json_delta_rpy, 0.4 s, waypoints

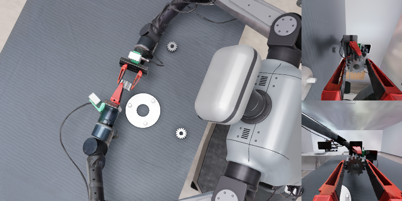R 417 5 172, 2 96 27, 100 -2 0, 42. L 424 23 176, -2 -100 0, 1 0 100, 40. Camera 237 226 1376, 6 -16 -98, -93 -37 0

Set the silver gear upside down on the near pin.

{"right": {"position": {"x": -1.3, "y": 0.1, "z": 0.7}, "rotation": {"roll": 0.0, "pitch": 0.0, "yaw": -0.1}, "grip": 0.00}, "left": {"position": {"x": -0.2, "y": 0.0, "z": 0.6}, "rotation": {"roll": -0.1, "pitch": 0.0, "yaw": -0.1}, "grip": 0.70}}
